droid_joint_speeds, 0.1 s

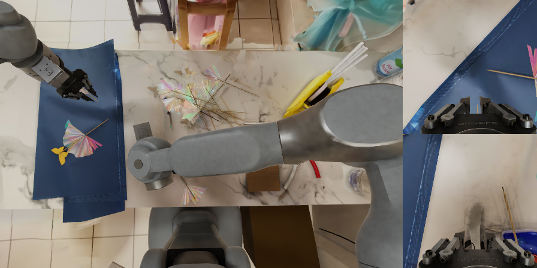R joints -170 -88 94 93 154 -7 53, 317 159 29, 5 23 -97, 29 -94 -20, 27. L joints 143 49 -62 -72 -21 -23 51, 512 338 89, -8 -9 -99, -76 65 0, 16. Camera 295 2 720, 15 -3 -99, 0 -100 3

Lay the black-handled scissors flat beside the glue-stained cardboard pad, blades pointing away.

[-0.02, 0.00, -0.02, -0.03, -0.01, -0.01, -0.02, 0.72, -0.07, -0.01, 0.01, -0.01, -0.01, -0.01, 0.03, 0.84]
